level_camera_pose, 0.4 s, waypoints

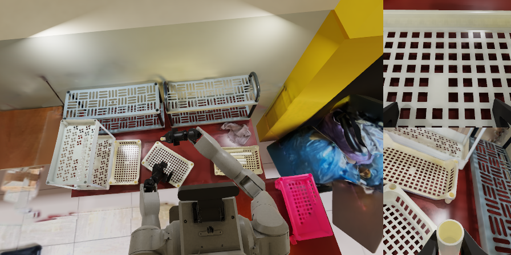R -183 1215 440, -90 44 2, -14 -33 93, 19. L -178 1401 303, 40 66 63, 85 0 -53, 87. Camera 1431, -1 92 39, 100 1 0
R454804360410544502486467593019 L456850326540566563585500447087

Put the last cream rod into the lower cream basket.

R483807360420550533490434575000 L456850326540567563585500447088
